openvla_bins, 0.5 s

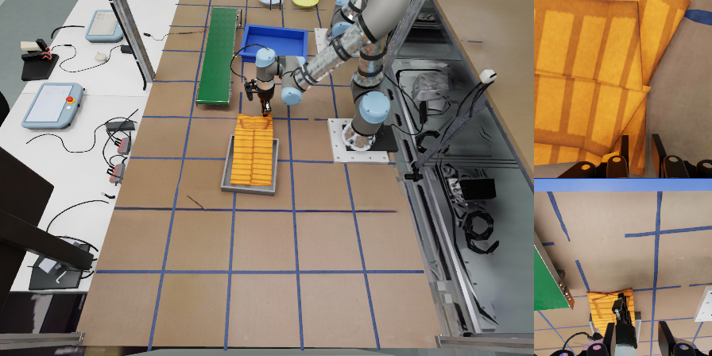R 39 -778 1242, -3 92 38, 100 4 -3, 40. L -12 -316 1318, -5 49 87, -23 -85 47, 23. Camera 1027, 4 -49 -87

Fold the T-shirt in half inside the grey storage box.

128 128 128 128 128 128 114 128 129 132 130 129 126 65
